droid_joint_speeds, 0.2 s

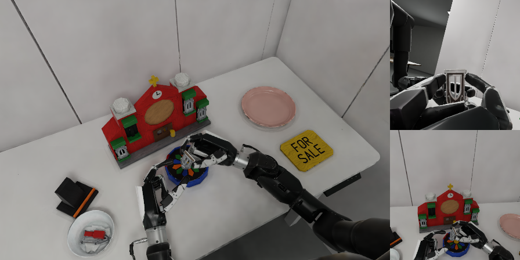R joints -12 -11 17 9 34 -3 28, 421 -12 185, -34 87 36, 93 27 24, 31, tips -8 124 177, -7 176 178, -9 118 108, -35 125 113, -59 129 105. L joints 3 10 -28 -11 -10 0 14, 420 24 152, 21 -95 23, 94 26 23, 47, tips 9 115 182, 9 184 180, 12 122 112, 39 125 116, 64 129 106. Camera 92 140 789, 53 -28 -80, -46 -89 0

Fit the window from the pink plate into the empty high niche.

[0.00, 0.00, 0.00, 0.00, 0.00, 0.00, 0.00, 0.81, 0.000, 0.000, 0.000, 0.000, 0.000, 0.000, 0.000, 0.000, 0.000, 0.000, 0.000, 0.000, 0.000, 0.000, 0.000, 0.00, 0.00, -0.01, 0.02, 0.00, -0.01, 0.01, 0.49, 0.000, 0.000, 0.000, 0.000, 0.000, 0.000, 0.000, 0.000, 0.000, 0.000, 0.000, 0.000, 0.000, 0.000, 0.000]
